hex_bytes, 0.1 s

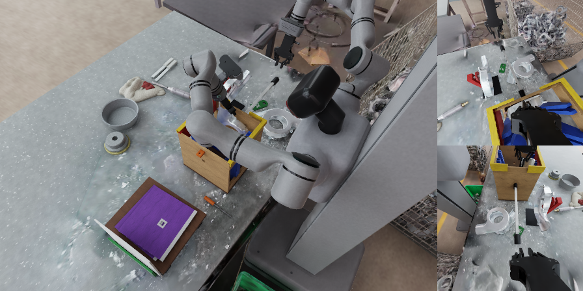R 270 882 1024, -22 94 -24, -82 -5 58, 20. L 48 859 737, 33 91 25, 55 2 -83, 6. Camera 1090, 0 83 56, 100 0 0

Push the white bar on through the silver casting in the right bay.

7D37EB8278027E4816AB5800800800800800800FFF
